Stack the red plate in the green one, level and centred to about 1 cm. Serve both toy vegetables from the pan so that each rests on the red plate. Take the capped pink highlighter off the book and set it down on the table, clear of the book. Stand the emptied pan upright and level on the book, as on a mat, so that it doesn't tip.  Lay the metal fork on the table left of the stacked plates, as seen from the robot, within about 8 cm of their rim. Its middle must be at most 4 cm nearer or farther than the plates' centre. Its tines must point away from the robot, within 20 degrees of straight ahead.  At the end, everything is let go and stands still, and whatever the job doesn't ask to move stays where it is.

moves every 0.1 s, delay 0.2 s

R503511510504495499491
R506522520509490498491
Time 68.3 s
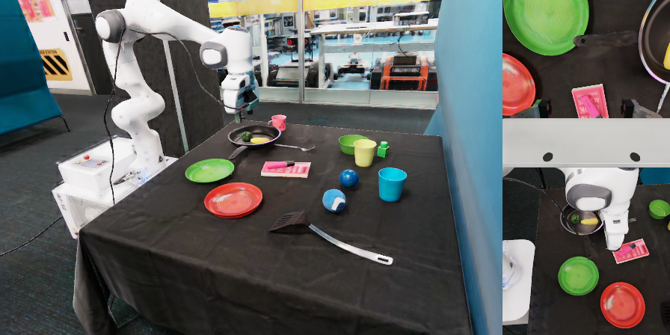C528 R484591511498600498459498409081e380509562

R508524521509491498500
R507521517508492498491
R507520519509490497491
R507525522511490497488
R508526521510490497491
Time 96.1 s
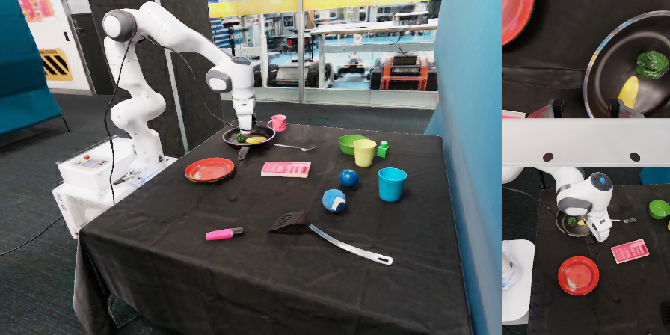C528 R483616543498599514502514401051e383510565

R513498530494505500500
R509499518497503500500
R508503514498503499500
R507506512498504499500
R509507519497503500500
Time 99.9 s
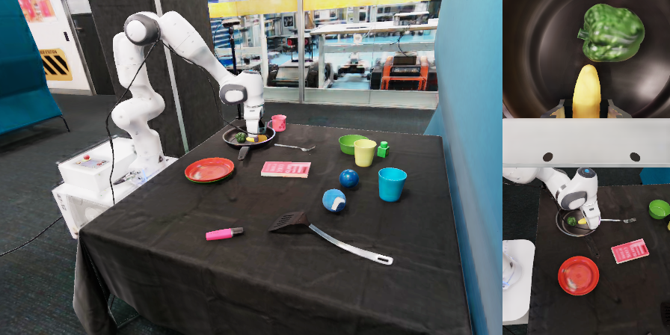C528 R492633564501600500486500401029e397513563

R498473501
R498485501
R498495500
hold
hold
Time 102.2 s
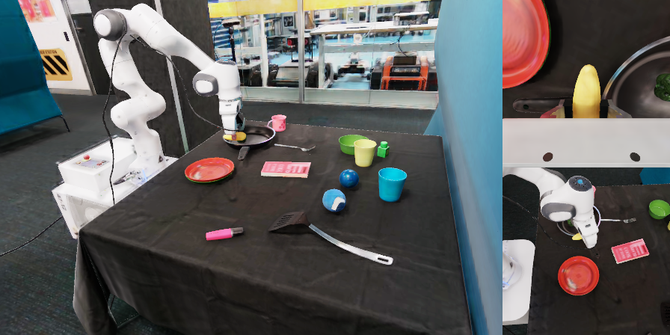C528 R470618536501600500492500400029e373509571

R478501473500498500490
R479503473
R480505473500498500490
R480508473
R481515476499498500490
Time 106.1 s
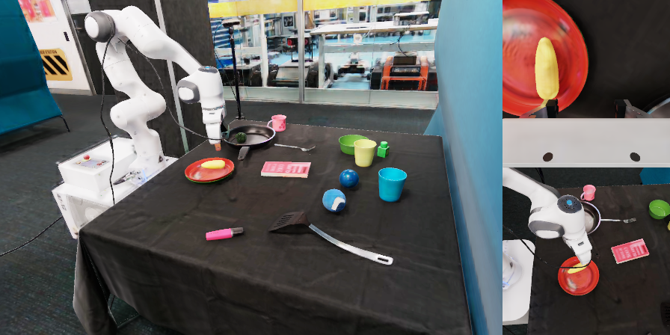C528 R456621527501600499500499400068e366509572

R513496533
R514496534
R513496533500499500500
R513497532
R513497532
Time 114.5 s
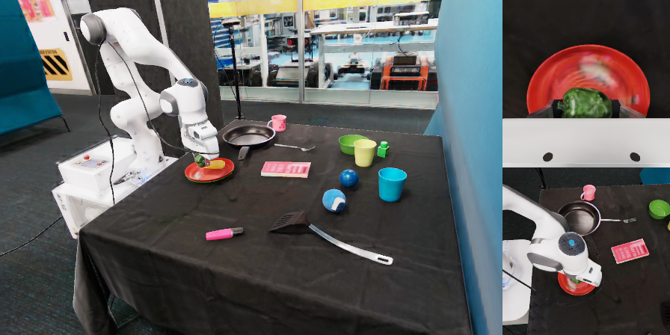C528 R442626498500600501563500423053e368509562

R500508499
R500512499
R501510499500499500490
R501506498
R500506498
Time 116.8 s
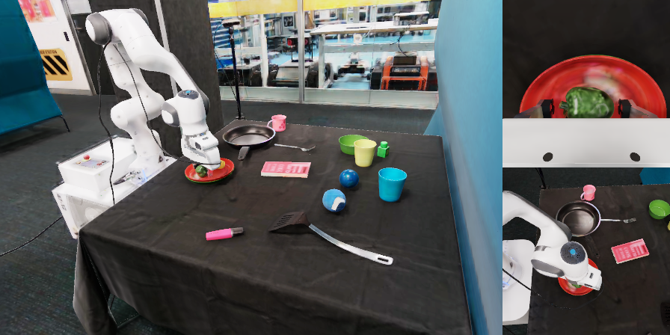C528 R442632496501600500566499425075e375509558

R528489521505504505486
R530495522506504504488
R526499520505504503494
R526499520505504503488
R527498521505504504489
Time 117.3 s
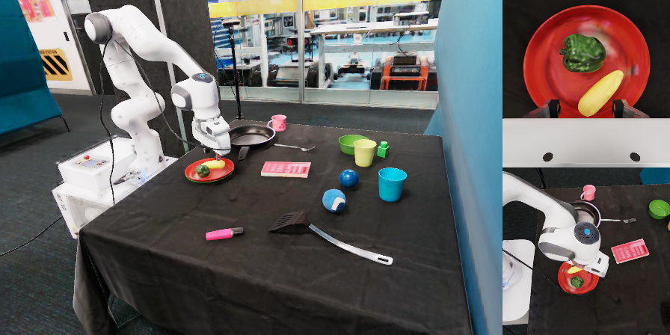C528 R452622505496600508561509421060e373509560

R528498521505503504494
R528499520504504503500
R527499520505504503500
R526499520505504504500
R528498520505504504500
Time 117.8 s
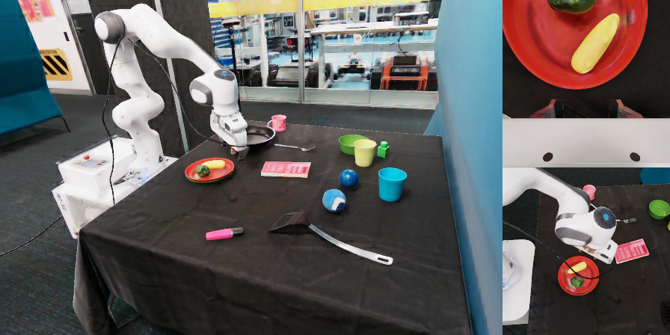C528 R466621516492598517555519419048e382510558

R528498521504504504500
R527498521505504503500
R527499520505504503500
R528499520505504504500
R528499521504503504500
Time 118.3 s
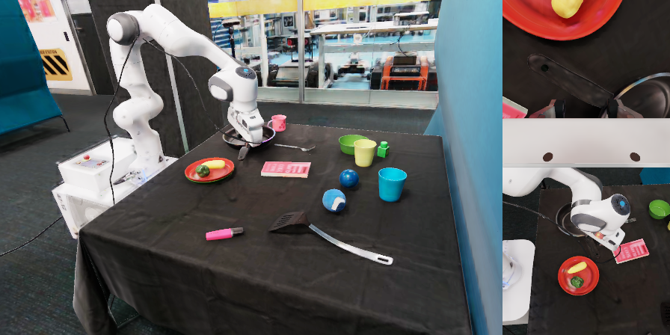C528 R480620528488596527548529417048e392512557

R525500519504503503500
R518501514504503503500
R514502511503503502500
R509501507
R506503507501501501500
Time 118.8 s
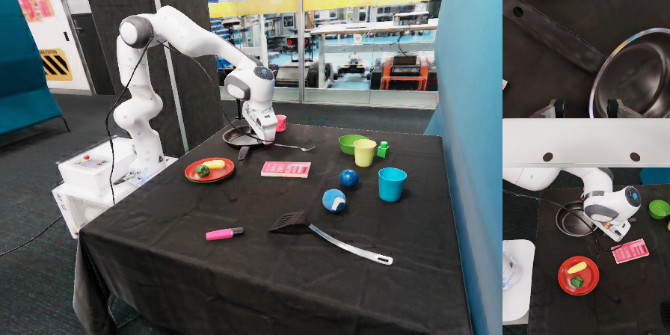C528 R492620537485593535542538417048e401515556

R505504506
R507505507501501502500
R506504506
R503503504501501501500
R501504503
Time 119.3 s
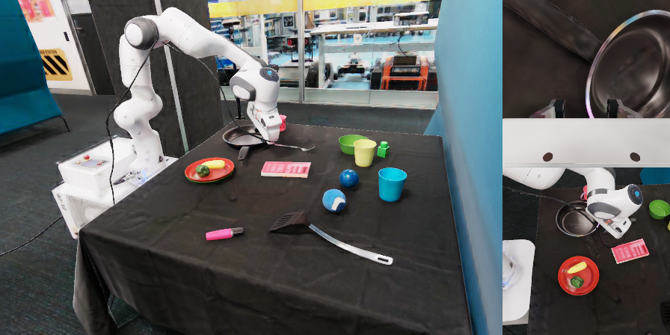C528 R496621541484592537540540417048e405517556

R501506503501501501500
R501507504501502501500
R501505503
R501502501
hold
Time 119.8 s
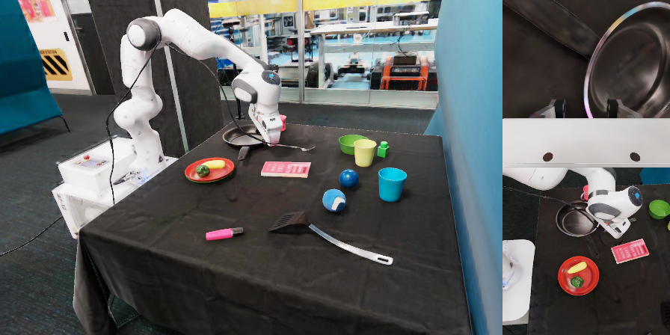C528 R497623543484591539538542418048e406518555

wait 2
R498512504
R495524509
R495529511
R496524510
R498513506
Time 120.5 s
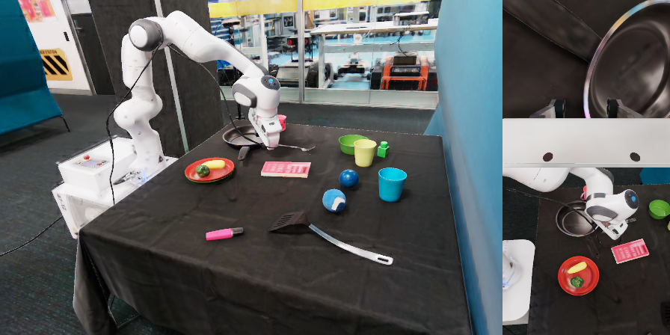C528 R495630545483591539537542417048e408518555

R498509504
R499505502500500500460
R500502501500499500460
R500500500500499500466
R500500499500500500486
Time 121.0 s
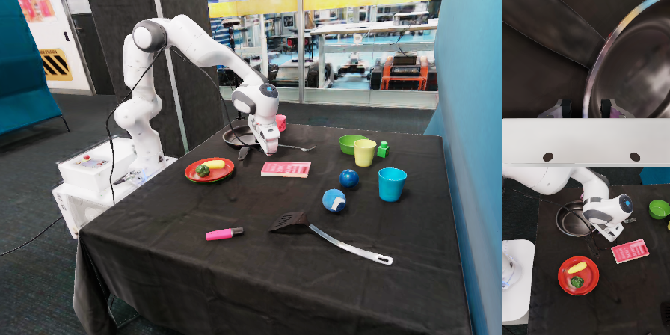C528 R494636548483591539538542417024e410519556

hold
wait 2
R500494499
R501487499
R500477500
R500472500
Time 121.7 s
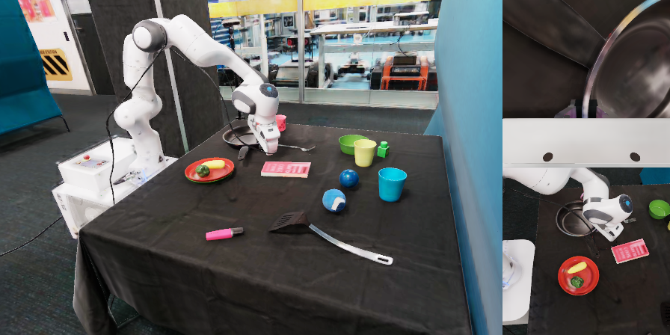C528 R494635548484591539538542417004e409519556

R498471501
R499472500
R499484500
R500494501
hold
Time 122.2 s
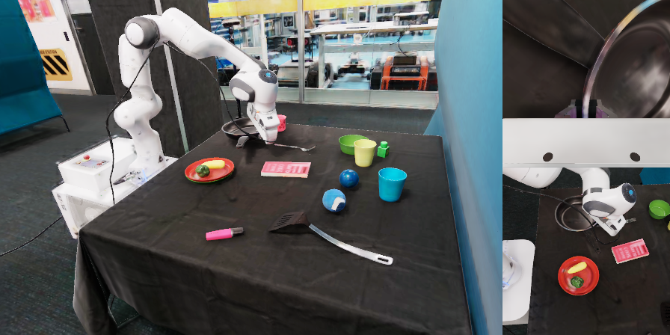C528 R494623548484591538538541417004e404516557

hold
R500497501
R500496501
R499497501
hold
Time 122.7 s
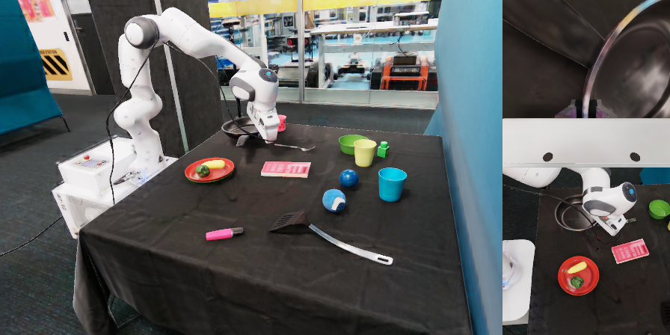C528 R494622548484591538538542417004e403516557

hold
hold
R501500489501507500496
R503500477501515500496
R504501467501518499496
R504502468500518500496
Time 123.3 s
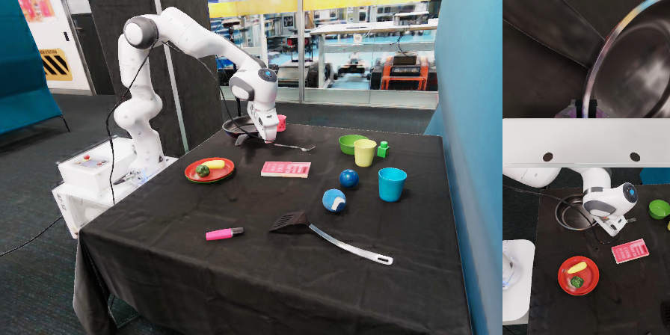C528 R495622545486591540531542415004e403516556

R505502472500519500496
R504501470501519500496
R504501469501519499496
R504501469500518499496
R505501470500518499496
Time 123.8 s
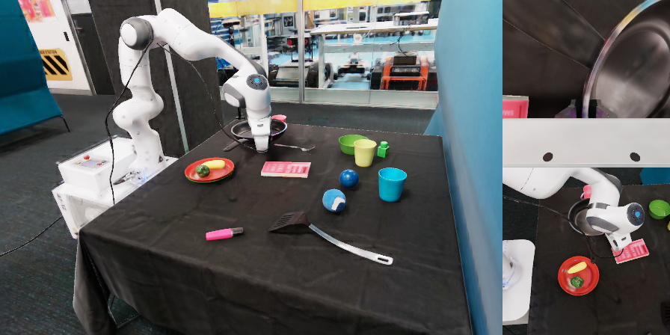C528 R496622529501590543500543410004e403516553

R504501470501519500496
R505501468501519500496
R505501469500519500496
R505501470500519499496
R504501469500519499496
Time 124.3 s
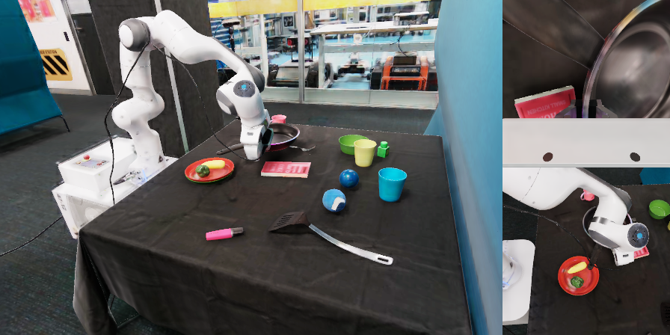C528 R498622512516590541469544416004e404518549

R504501468501518500496
R505501468501518500496
R505503469500519499496
R504505471500517499496
R502504482500511500496
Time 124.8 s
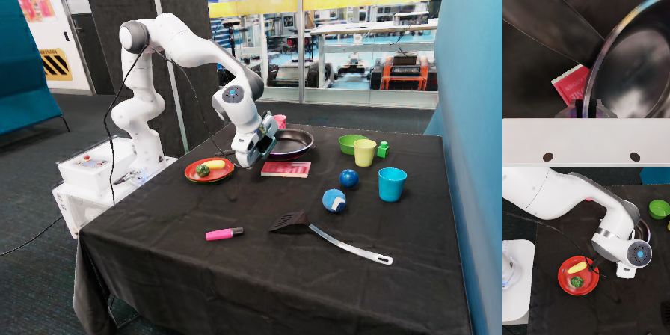C528 R500623496530589534442545432004e406519546

R503506488500509500496
R503508489500510500496
R502512489500509499496
R501510492499506499496
R501506495499503499496
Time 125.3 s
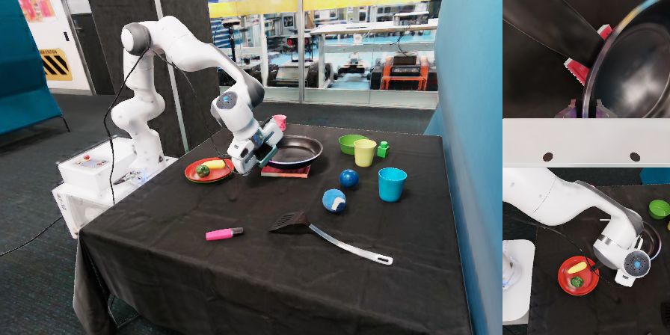C528 R501626487536589528429546446004e408521543

R500505499
R500508500
R500508499
R500505499
R500504499
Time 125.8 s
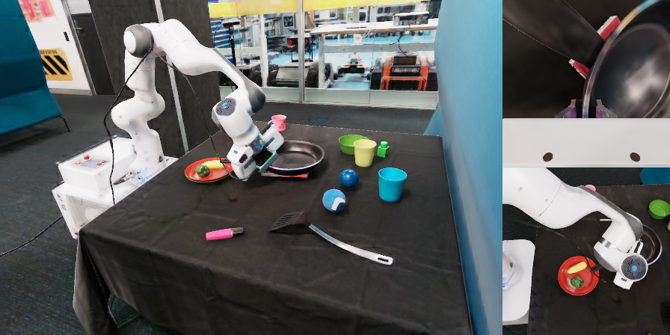C528 R501630486538589526427546449004e410523542

R500504499
R500504499
R500502498
hold
hold
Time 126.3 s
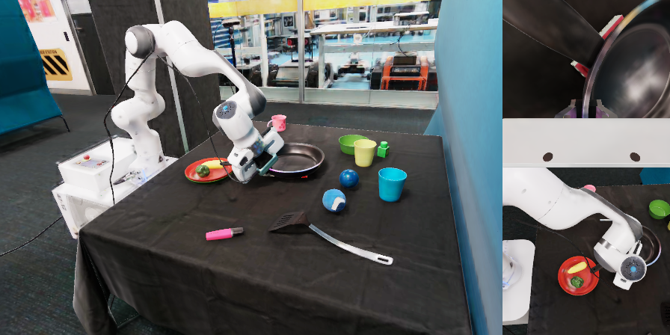C528 R501632486538589526427546449004e411523542

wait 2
R500500499500501500532
R500500500500501500532
R499501500500500501522
R499503501
hold
